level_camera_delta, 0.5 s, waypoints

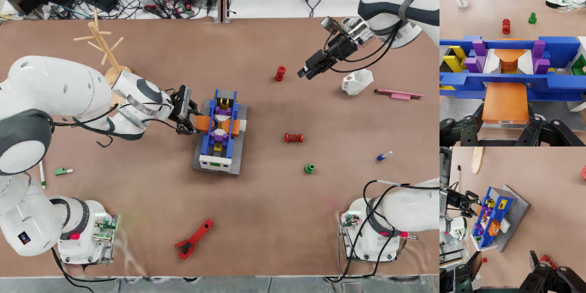R 291 766 538, -64 72 -26, 62 69 37, 70. L -81 934 434, 70 71 -8, -12 0 -99, 60. Camera 1039, 0 94 34, 100 0 0

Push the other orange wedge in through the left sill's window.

R500500500500500500501 L508502498497500499460
